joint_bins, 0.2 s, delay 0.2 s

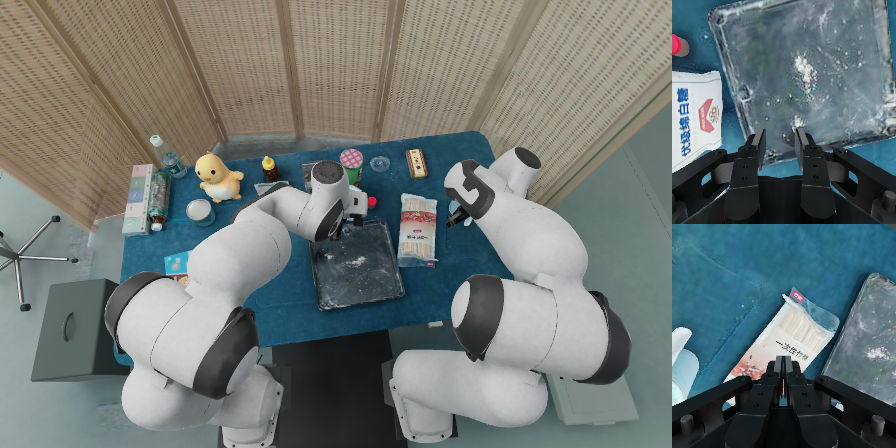R joints -12 -2 -8 -138 15 128 76, 436 -371 182, -5 25 -97, -47 85 24, 1. L joints -11 3 -20 -135 -3 140 22, 433 -24 179, 1 -6 -100, -99 10 -1, 28. Camera 12 -8 1170, 40 -1 -91, -4 -100 -1

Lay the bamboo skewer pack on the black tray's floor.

126 138 127 132 137 134 138 1 122 146 128 143 138 130 118 85
